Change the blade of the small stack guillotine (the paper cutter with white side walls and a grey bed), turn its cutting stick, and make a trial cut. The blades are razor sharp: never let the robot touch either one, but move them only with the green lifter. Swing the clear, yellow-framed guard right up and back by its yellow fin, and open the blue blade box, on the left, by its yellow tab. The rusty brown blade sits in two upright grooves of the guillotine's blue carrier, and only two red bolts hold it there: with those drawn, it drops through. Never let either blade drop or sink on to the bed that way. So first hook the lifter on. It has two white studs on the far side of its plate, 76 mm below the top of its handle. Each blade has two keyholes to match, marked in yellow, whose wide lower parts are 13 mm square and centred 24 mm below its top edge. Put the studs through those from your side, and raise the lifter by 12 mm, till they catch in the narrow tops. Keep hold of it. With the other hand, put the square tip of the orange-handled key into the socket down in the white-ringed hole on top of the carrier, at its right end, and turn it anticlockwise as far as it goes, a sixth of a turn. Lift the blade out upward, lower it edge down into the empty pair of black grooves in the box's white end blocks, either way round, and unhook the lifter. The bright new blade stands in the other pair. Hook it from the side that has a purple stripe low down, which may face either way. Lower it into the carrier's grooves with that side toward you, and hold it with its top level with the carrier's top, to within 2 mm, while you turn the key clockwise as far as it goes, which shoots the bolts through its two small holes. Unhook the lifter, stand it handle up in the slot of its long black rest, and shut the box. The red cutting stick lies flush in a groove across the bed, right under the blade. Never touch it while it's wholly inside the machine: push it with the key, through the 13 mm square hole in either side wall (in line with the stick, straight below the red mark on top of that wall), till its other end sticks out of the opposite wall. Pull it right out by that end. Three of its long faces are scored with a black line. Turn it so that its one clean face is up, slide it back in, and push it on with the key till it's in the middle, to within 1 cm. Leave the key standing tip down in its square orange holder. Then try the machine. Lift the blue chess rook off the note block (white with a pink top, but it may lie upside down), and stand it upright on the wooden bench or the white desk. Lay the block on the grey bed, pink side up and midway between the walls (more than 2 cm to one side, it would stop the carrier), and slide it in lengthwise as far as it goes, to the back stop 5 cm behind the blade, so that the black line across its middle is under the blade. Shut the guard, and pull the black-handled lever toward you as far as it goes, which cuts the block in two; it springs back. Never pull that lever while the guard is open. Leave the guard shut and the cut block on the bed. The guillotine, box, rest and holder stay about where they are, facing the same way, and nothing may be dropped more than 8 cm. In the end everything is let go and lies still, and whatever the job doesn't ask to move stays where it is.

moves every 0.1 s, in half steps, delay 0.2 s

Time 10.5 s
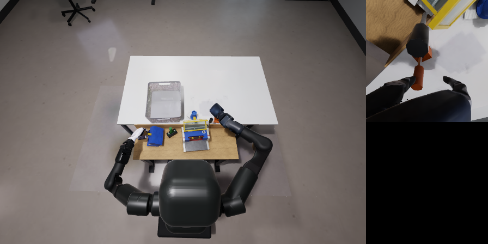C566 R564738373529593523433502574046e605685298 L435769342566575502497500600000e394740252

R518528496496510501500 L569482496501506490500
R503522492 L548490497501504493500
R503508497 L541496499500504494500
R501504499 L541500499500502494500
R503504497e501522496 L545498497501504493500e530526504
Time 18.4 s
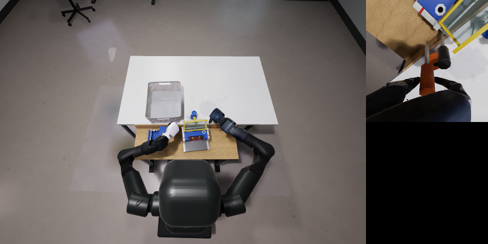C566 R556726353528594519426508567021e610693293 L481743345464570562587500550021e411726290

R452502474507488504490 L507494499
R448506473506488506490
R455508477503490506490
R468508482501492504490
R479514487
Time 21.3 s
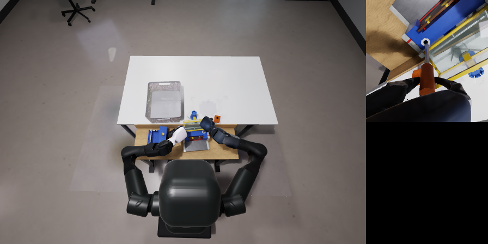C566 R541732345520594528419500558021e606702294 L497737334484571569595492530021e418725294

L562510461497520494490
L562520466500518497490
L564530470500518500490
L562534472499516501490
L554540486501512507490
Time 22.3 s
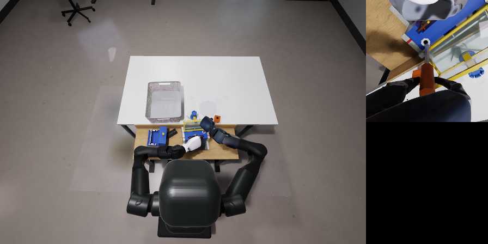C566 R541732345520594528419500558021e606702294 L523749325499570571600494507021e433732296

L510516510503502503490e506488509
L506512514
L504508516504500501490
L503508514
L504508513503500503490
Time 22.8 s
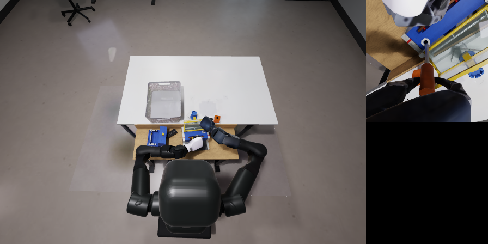C566 R541732345520594528419500558021e606702294 L525753327499570572600496506021e436731297

L506508511
L507504507
L504502504
hold
hold
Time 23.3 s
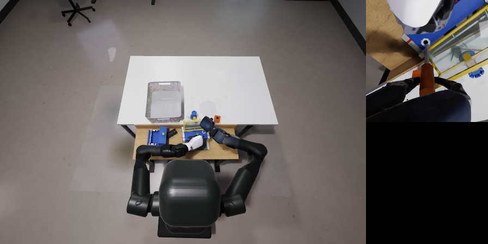C566 R541732345520594528419500558021e606702294 L525755329498569572600497506021e436731297

hold
hold
hold
hold
hold
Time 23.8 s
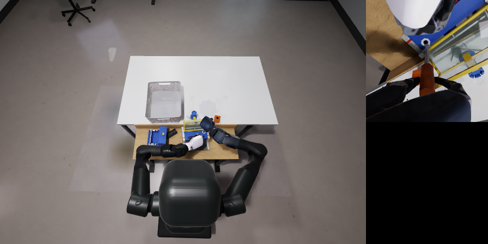C566 R541732345520594528419500558021e606702294 L525755329498569572600497506021e436731298

hold
L497498508499502501490
L494496517496504501490
L491496520
L490498521
L494502517
L496502516e496482510
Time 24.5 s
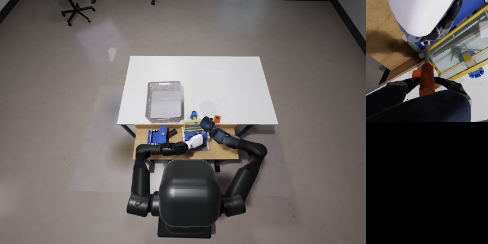C566 R541732345520594528419500558021e606702294 L525754332499570572600498503021e436728299

L494500514e494480511
L494498517
L496494510
L496490504
L496488501
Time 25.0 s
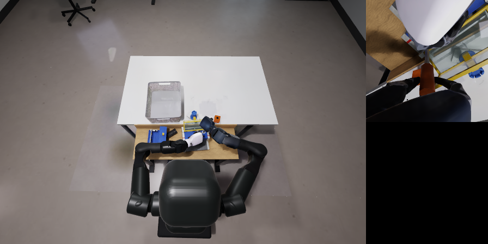C566 R541732345520594528419500558021e606702294 L525754335499570572600498503021e435726300

L496486501
L496486501
L496486499501498499490
L496492499
L497496500e497490506
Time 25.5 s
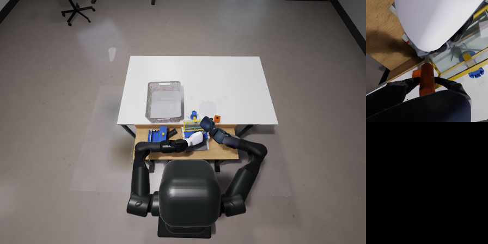C566 R541732345520594528419500558021e606702294 L525751334499570572600498503021e435724301

L497496503e499490504
L497496503
L497498503
hold
hold
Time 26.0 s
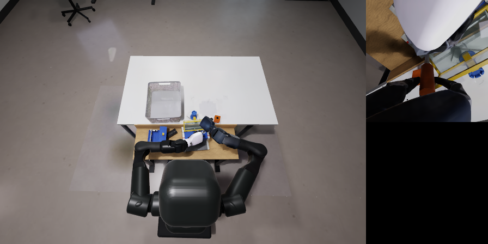C566 R541732345520594528419500558021e606702294 L525751334499569572600498503021e435724302

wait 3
R503510503499498499490
R506518503496498499490
R506516500
R503512500
R501514501
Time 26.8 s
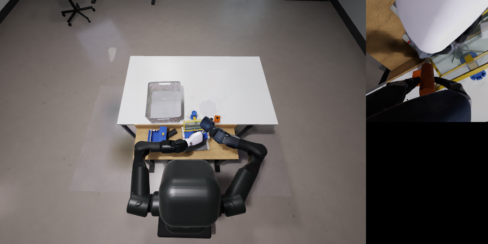C566 R542734346521594527418502558021e606703294 L525751334499569572600498504021e435724302

R501518501
R500518503
R499512501e496522496
R501512501e496524496
R500518500
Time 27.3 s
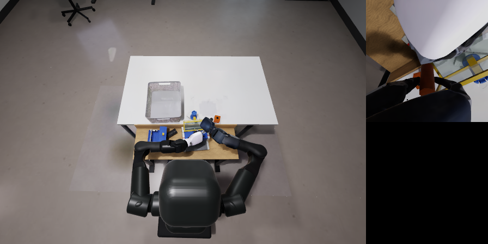C566 R542737346521594527418502557021e606705293 L524751334499569572600498504021e435724302

R500516500
R500508500
hold
hold
hold
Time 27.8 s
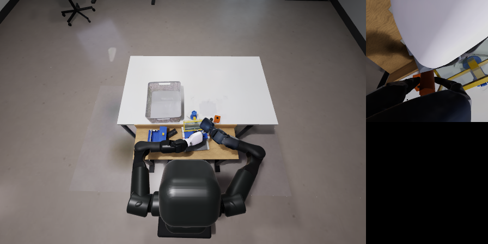C566 R542739346521594527417502556021e607707291 L524751334499570572600498504021e435724302

R501502501500486500490
R503502500500472500490
R506502500500466500490
R508502503500466500490
R508502503499466499490
R508502503499468499490
R510502504499474499490
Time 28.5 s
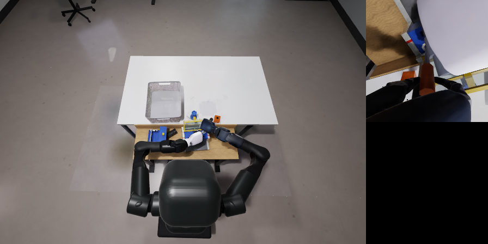C566 R541739346512594533405502530021e610703290 L524751334499570572600498504021e435724302

R510502504499480499490e511452503
R507502504499482499490e508448506
R508500506500482497490
R508502503500484497490
R506502500500486497490e500450508
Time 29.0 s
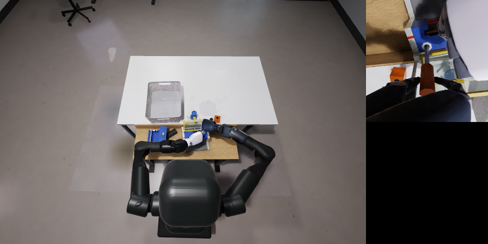C566 R541739346504594534400501509021e613695290 L524751334499570572600498504021e435724302

R504502501500486497490
R503500503500488497490
R503502500500484497490
R503502500500482497490e484438516
R503500503499482496490
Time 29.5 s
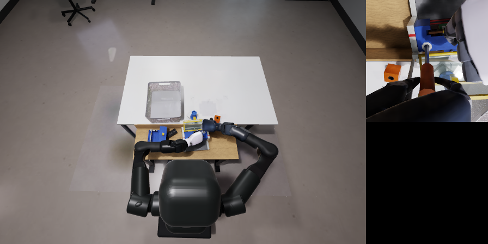C566 R541739346499594535400500496021e612686292 L524751334499570572600498504021e435723302

R500498503501484496490
R500500500501484496490
R503502500500486497490e482464513
R501500501499484496490
R501500501500480494490
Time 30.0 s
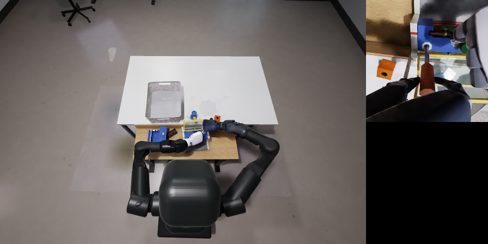C566 R541739346494594534401500483021e608676295 L525751335499570572600498504021e435723302

R500502500499478496490
R501502501499478496490
R501502501500478494490
R501500501501480496490
R501502501501480496490
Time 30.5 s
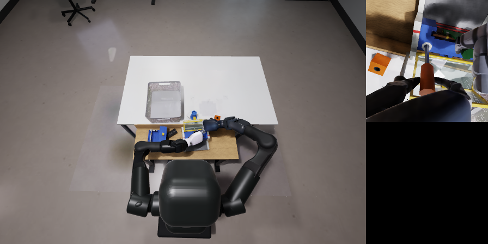C566 R541739346488594533407501463021e602669299 L525751335499569572600497504021e435723302

R503502503500480497490e467482518
R503502503499480496490e465484518
R500500503501478496490
R501502504501480496490
R501504504500480497490e463492517
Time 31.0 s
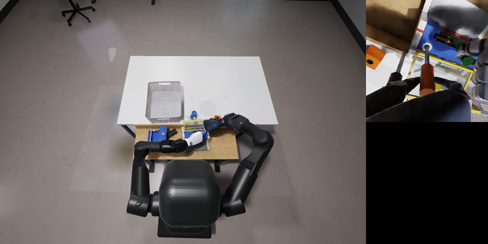C566 R541739345482594530415501447021e595667302 L525751335499569572600497504021e435723302

R501502504500480497490e459488518
R499502504503478494490
R500502503503486494490
R501504504503494497490
R503502500501514499490 L501494499
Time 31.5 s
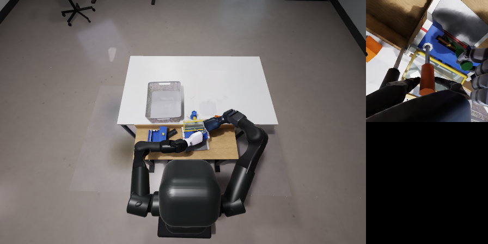C566 R541739346479594527423501436021e590666305 L525751335499569572600497504021e435723302

R504500501501532499490 L503490497
R507500501501524499490e507474490 L503484497
R510498499501506499490e492478497 L501484499
R504498499 L501488499
R504500499 L500494500
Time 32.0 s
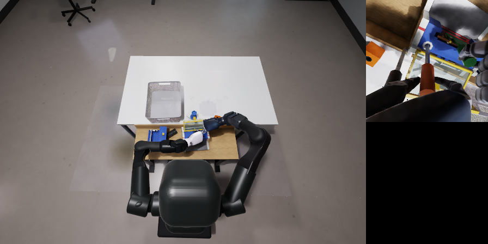C566 R541739346482594530415501448021e591664304 L525749334499569572600497504021e435723302

R504502499
R504502499
R504502499
R503502500
hold
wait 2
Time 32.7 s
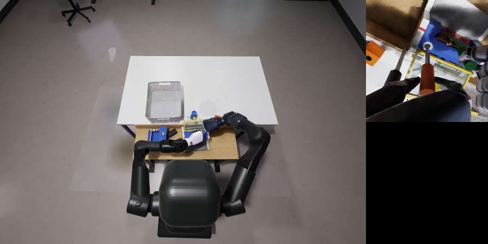C566 R541739346483594530415502447021e590663304 L525748334499569572600497504021e435721303

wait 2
L499478499
L499456499501502501490
L501438501
L501434504
L487440507501494496490
L472446511501488490490
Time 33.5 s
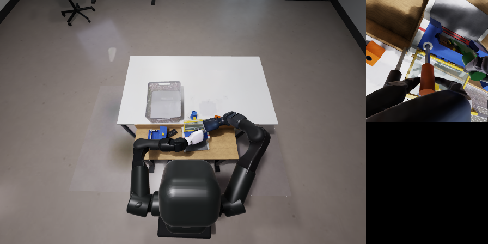C566 R541739346483594530415502447021e590663304 L524738334499570572600498504021e433717304

L448466513499480484490
L432484514497474483490
L436502510497478486490
L435504508497478486490
L429502508496476484490
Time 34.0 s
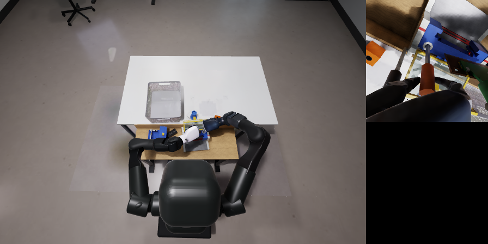C566 R541739346483594530415502447021e590662304 L513731336496570571598488518021e426716303

L429502508496478484490
L426502508497478486490
L424502508497476486490e453540450
L425502507499476487490e461544449
L425506504499478487490
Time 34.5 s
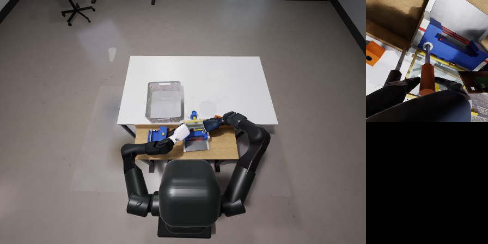C566 R541739346483594530415502447021e590662304 L497729338492572568590476536021e415721295

L422506504499478490490
L424502505500476492490
L425502504500478494490e473532450
L425502504501478496490e476536448
L426508503500478497490
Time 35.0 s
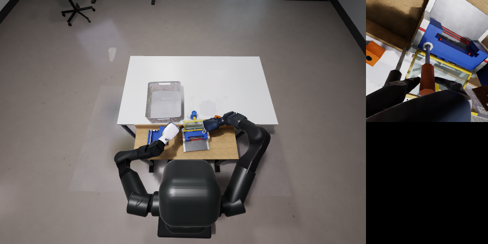C566 R541739346483594530415502447021e590662304 L480728340486573567580469551021e405726285

L426512500499480501490
L422512501500478506490
L424510503500478506490e477514460
L428516501497482511490e480512463
L426524500496482516490
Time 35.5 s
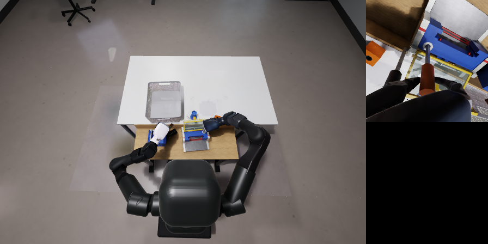C566 R541739346483594530415502447021e590662304 L460730340471573562570471565021e398729275

L428524501494484517490
L428530501491486523490
L428536501487488527490
L445532498489492523490
L465542498491484517490
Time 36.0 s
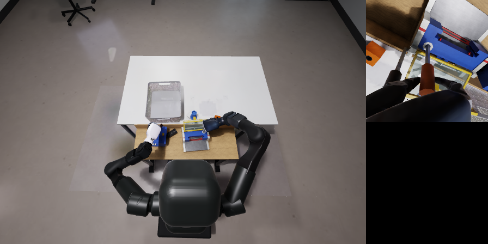C566 R541739346483594530415502447021e590662304 L444736341452569554566488574021e395729271

L480558497491476514490
L504562496493472507490
L520554497496472499490
L524538499499480496490
L520528500499486496490e548544500
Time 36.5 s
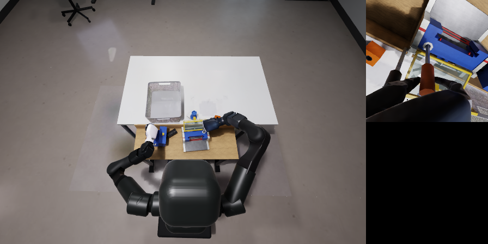C566 R541739346483594530415502447021e590662304 L439746341436566539549497587021e398733271

L511516500500492497490e534534494
L508512497
L506514497499492501490
L504516499499488501490
L511518497499492499490
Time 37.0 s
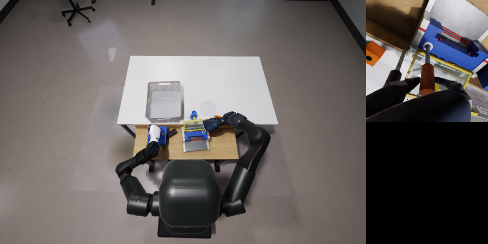C566 R541739346483594530415502447021e590662304 L441749341433566533541496591021e409742271

L507518496499494496490
L504518496499490499490
L503518497500486500490
L511524494497486497490
L510522496497486497490
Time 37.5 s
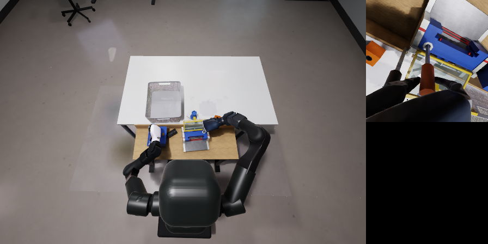C566 R541739346483594530415502447021e590662304 L442751341431566528534496594021e417749269

L508518497497488497490
L506514497499492499490
L503512497499490499490
L501512499499488499490
L506514497499488499490
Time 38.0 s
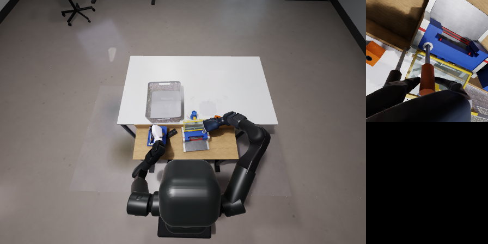C566 R541739346483594530415502447021e590662304 L443754341429567521525496597021e429755267

L506516497499488499490
L506516497499488499490
L506514497499486499490
L507512499499486499490
L510510499499488499490
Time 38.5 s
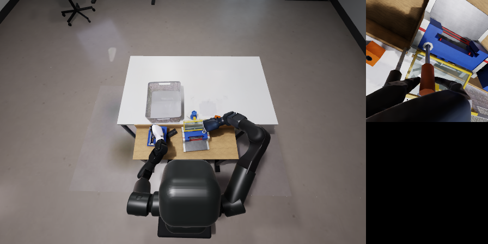C566 R541739346483594530415502447021e590662304 L443756341427567512512496599021e438758266

L507508499500492500490
L506506497
L503504497
hold
hold
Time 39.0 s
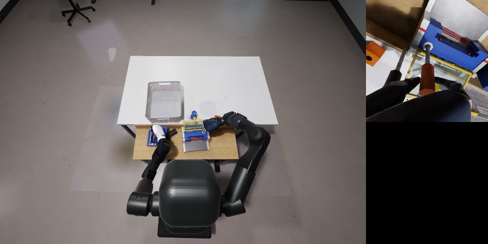C566 R541739346483594530415502447021e590662304 L443757341427567508508497600021e443759266

L499502496497502500490
L494504494496504499490
L496508496
L494514497
L497512500
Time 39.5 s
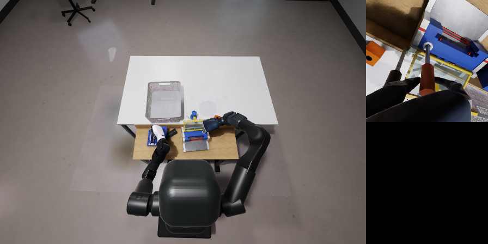C566 R541739346483594530415502447021e590662304 L443757341427568508509498600021e443759265

L499512499e511506489
L500512500e516506487
L501516499
L501516499499500501490
L499508499
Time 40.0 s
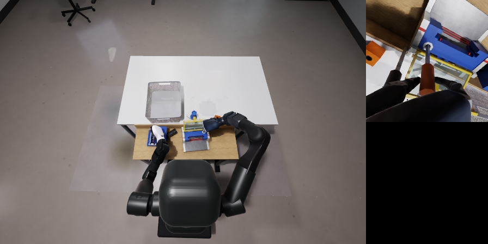C566 R541739346483594530415502447021e590662304 L443760341427568508509498600021e443760263

hold
hold
hold
L500510500
L499520501
L497528500500500497490
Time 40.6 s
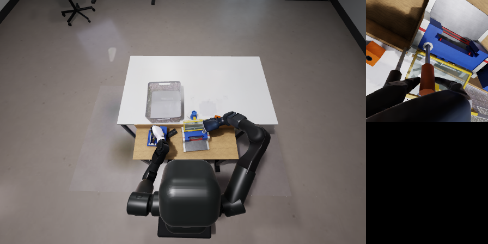C566 R541739346483594530415502447021e590662304 L442761341427568508509498600021e444760262

L500526500
L499516499
L497512500497500497490
L496512499499500496490
L497512500e510504490
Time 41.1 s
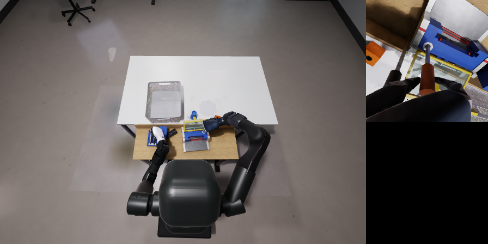C566 R541739346483594530415502447021e590662304 L442766341428569508509498600021e444761259

L497516500500500494490e509504489
L499518499500498494490
L497516497
L500510497
L499504499
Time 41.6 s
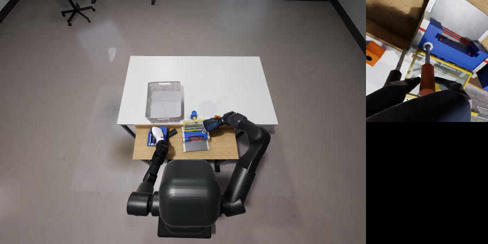C566 R541739346483594530415502447021e590662304 L441769341430571508508497600021e444762258

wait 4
L501502501
L504500501497500500490
L511500503499500493490
L516498501500500486490
L518492501499502487490
L521488501499502490490
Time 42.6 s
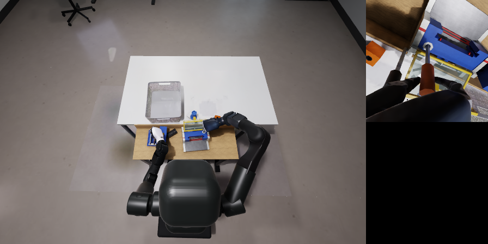C566 R541739346483594530415502447021e590662304 L442769341434575507507498600021e445762258

L521474501500502500490
L517462503501502507490
L513456504501502513490
L511454506503502514490
L508470506503502508490
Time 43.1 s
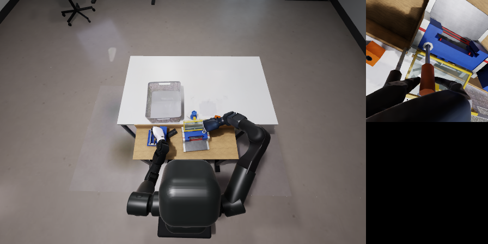C566 R541739346483594530415502447021e590662304 L445764340432573506507499600021e447761261

L507484504
L501494501
L501494501
L501494501
L501494501
L501496501
